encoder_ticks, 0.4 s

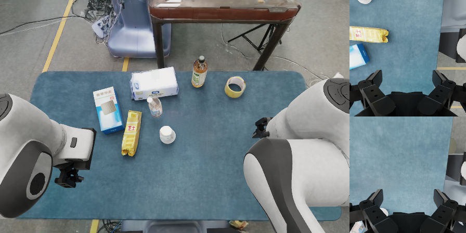R joints -1 -40 -1 -152 -1 113 44, 336 -260 316, 0 -1 -100, -100 1 0, 85. L joints 0 -40 -1 -154 1 112 46, 325 249 307, -3 2 -100, -100 3 3, 85. Camera 212 -21 873, 40 0 -92, -3 -100 -1
2038,1594,2040,314,2039,3333,2553,85,2045,1594,2040,301,2060,3320,2567,85

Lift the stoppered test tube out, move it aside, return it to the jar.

2066,1635,2042,327,2075,3376,2554,85,2045,1594,2040,301,2060,3320,2567,85
